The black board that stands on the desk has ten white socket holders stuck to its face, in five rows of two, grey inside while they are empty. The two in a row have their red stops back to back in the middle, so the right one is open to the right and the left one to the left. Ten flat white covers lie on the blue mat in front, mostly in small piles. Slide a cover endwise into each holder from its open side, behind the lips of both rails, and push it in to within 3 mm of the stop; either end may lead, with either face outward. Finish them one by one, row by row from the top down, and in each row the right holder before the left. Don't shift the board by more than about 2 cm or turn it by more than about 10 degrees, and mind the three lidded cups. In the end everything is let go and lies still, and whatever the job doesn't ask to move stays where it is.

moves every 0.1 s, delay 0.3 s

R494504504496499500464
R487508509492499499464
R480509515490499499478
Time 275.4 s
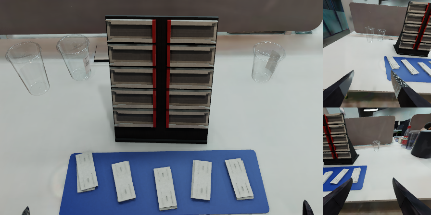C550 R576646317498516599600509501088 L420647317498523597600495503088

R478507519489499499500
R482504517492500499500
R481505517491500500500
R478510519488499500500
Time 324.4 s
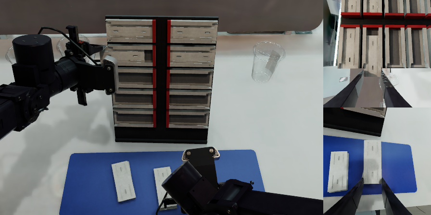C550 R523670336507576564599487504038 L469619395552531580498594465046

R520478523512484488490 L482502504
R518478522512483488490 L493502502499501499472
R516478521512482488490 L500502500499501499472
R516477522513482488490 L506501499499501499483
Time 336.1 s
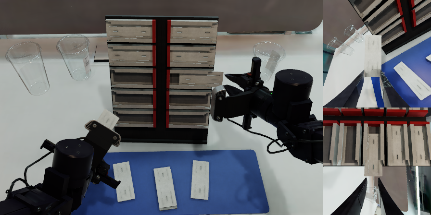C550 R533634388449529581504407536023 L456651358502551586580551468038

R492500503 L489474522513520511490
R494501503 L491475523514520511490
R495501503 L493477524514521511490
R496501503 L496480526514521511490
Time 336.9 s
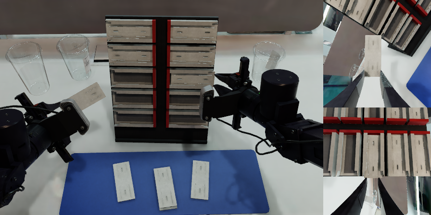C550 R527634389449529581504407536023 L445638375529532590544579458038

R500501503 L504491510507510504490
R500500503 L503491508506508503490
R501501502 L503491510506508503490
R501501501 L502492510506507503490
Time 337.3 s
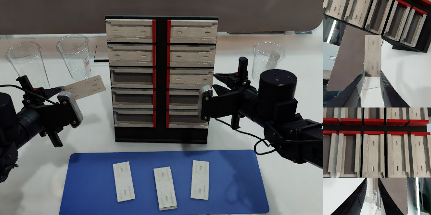C550 R527634389449529581504407536023 L444636383541527587528587460038

L502493508505507503490
L502493507505507502490
L502493506505507502490
L503494506505507502490
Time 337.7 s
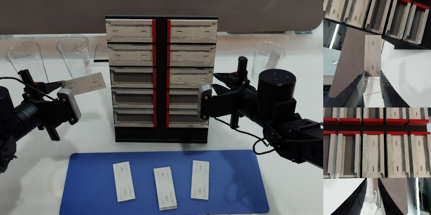C550 R527634389449529581504407536023 L444636386545525586522590462038

L503493505504506502490
L502494502503504501490
L502495500502503500490
L503495499502503500490
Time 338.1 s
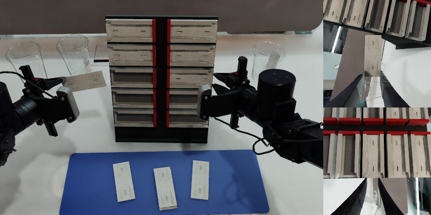C550 R527634389449529581504407536023 L444635389549524584517592464038

L503495499502503500490
L503495499502503500490
L503495499502503499490
L502495500
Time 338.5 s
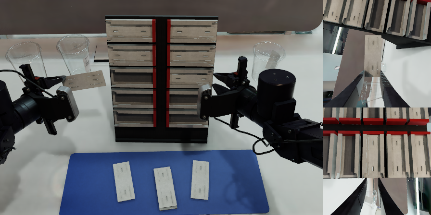C550 R527634389450529581504407536023 L444635389549524584516592464038

L500496500
L500498500
hold
hold
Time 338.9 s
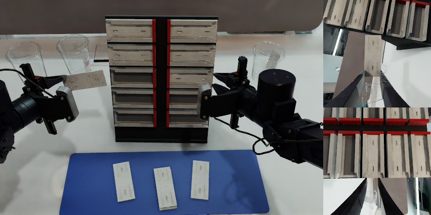C550 R527634389450529581504407536023 L445634389551523583516592465038

hold
hold
R503500499498503502500 L501500500
R505499497497506504500 L501500500499499500490
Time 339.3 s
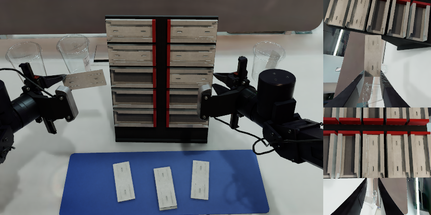C550 R527634389450529581504407535023 L445634389551522583516593466038

R508499493493511507500 L502500500
R506495488492512511500 L501501500
R499495482492512513529 L502500499
R496502479491512514529 L502500499499498500490
R492509475490512514516 L504500499
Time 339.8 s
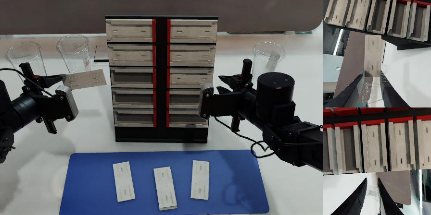C550 R531635389459532585513409540023 L445634389551522583516592465038

R490512473490513514500 L506500499
R489512472491513514500 L507499500
R490513472491513514500 L507499500
R490513473491514514500 L505499500
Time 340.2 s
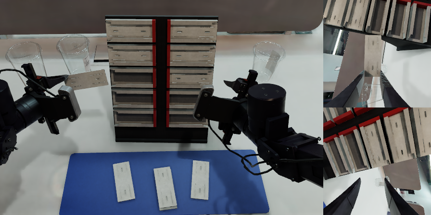C550 R531638381471537588534418546051 L446634389550523583517592465038

R490513473491514514500 L503499501
R490514472491514514500 L502499501
R491515473491514514500
R491516473490514514500 L500500500
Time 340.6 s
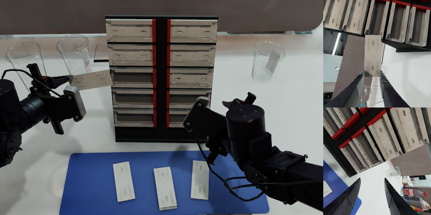C550 R529645371483544588554429546051 L449635389550523583517592464038

R491517473490514514500 L500501500
R491517472490514514500 L500503499
R491517472490514514500 L500504499
R491518472490515514500 L501504499
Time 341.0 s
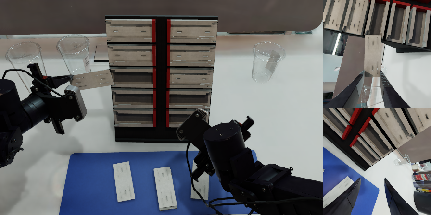C550 R527652360493552585572444540051 L449634389550523583517592465038

R491518473490515514500 L501502500
R491520473490515513500 L502501500
R491520473489515513500 L502500501500499501490
R492520474489515513500 L502497502501500504490
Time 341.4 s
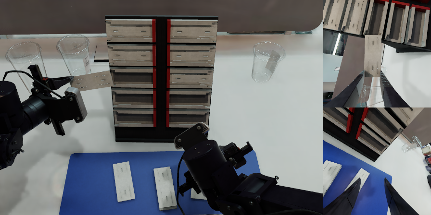C550 R525659350501561579586460530051 L449635389550523584517592465038

R493518476490514513500 L501496502501501506490
R494512483493509509500 L500496501500501506490
R494511486492509509500 L500495501500502506490
R494512488492510510500 L500494501500502507490
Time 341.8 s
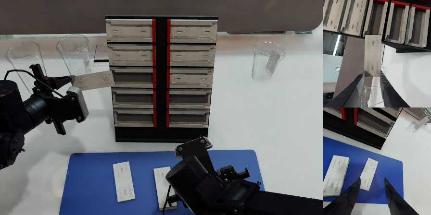C550 R523666341507570571596475515051 L450635389550523583515593465038

R495512488492508509500 L501495500500502507490
R495511491492508509500 L501495500500502506490
R495509494492508509500 L501495500500502506490
R497509494492508509500 L501495500501502505490
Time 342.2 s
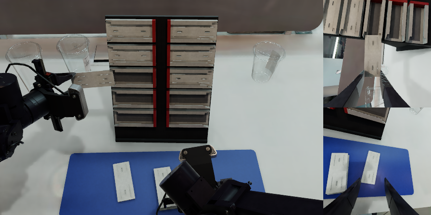C550 R522671336509576565599486503051 L450634390550527582507593465038

R498507494493505506500 L501496500501501504490
R498507495493505506500 L501497499
R497508495492507507500 L500497499
R497508495493506507500 L500498499
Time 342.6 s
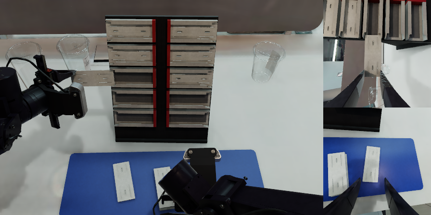C550 R522674335509581559600494493051 L450633390550530581501594465038

R497504494495503505500 L501498499
R498502495497500503500 L501498499
R498501495497499501500
R498500496497499501500
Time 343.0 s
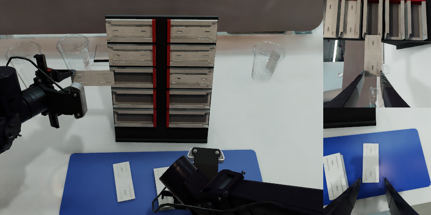C550 R522677335509584553599500484051 L450632390550530581500594465038

R498500496497499501500
R498501496497499501500
R498500497
R499499498
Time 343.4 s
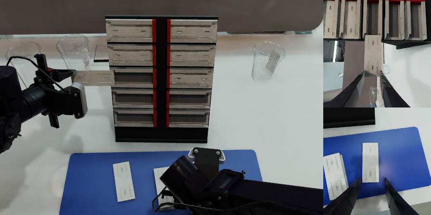C550 R522677334508585553599501484051 L450632390550530581499594465038

R499500499
hold
hold
hold
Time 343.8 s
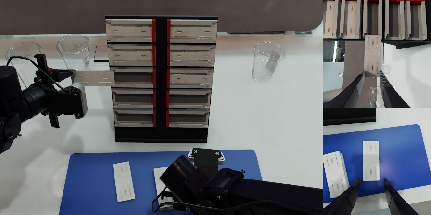C550 R521677333508586551599501484051 L450632390550530581499594465038

R498501503500499500500 L503499500500501500490
R497503505500498500500 L506498500
R498504504 L507499500
R499504502 L507501500500501500490
R499504502 L508501500
R499506501 L511501500
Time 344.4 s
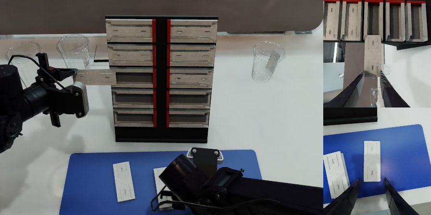C550 R521678334507586551599501485051 L452632390550530581499594466038

R500505501 L514501500
R500503500 L514501499
R501502500 L514501500
L515501500
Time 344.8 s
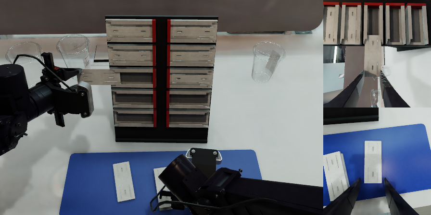C550 R520679335507586551599501485051 L455631390550530581498594466038

R501502500 L516501500
L516501500
R500501500500500500475 L515501500
R500501500500500500475 L516501500
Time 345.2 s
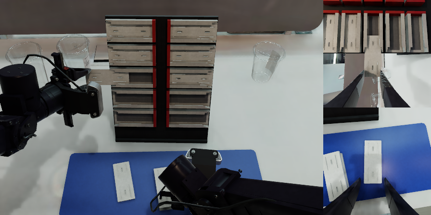C550 R520679335507586551599501485051 L460631390550531581498594466038

R500500500500500500487 L515501500
R500498500500500500489 L514501500500502498490
R500494500503496497489 L512501500
R500490500505493495489 L511501500
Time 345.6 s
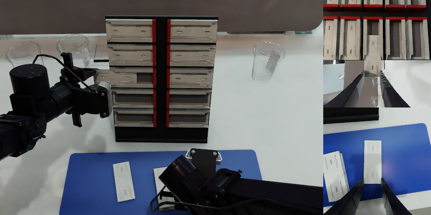C550 R520679335506586551599501485038 L464632390550531581498594466038

R501484502509489491490 L507501500500502499515
R502480505512486489490 L504500500500501499515
R507479509513485488490 L492501501500501499511
R510479512514485488490 L482503502
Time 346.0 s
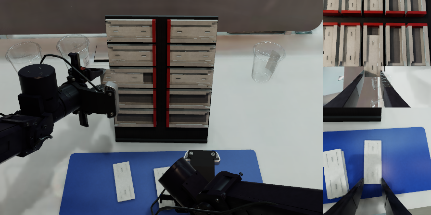C550 R520678334507584554600498492038 L468632390551531581498594466040

R515480517514485488490 L479504504
R519480520514484487490 L483504504
R520480522514484487490 L493504502500501500472
R520480522514484488490 L500504501500501500472
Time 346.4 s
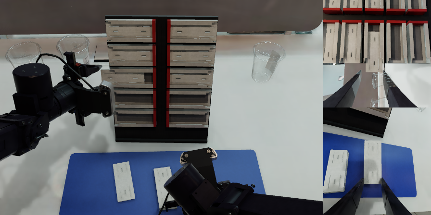C550 R523672337505575566598484510038 L464631391551530581499594466052

R519480522514484488490 L505504501500501500483
R517480522513483489490 L509504501
R517479522513483489490 L511503500
R517479521513483489490 L510503500
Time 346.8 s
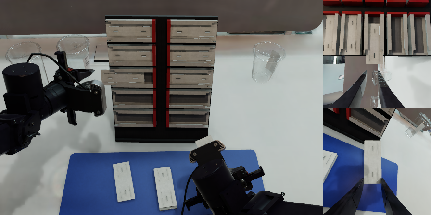C550 R532667345502563577591467525038 L461631391551530581499594466026

R516479521514483489490 L509503501
R516479520514482488490 L509503501
R515479520514482488490 L509503501
R515478520514482489490 L508503501
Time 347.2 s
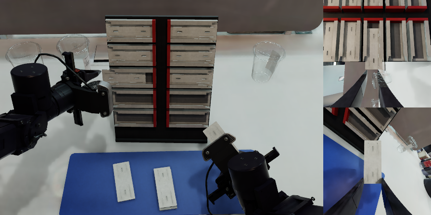C550 R540661353494552585579450536038 L465632391552530580498594467025

R514480521514482489490 L506503501
R513482522514482488490 L505503501
R509485523514482488490 L504503502
R507484526514482489490 L504503502
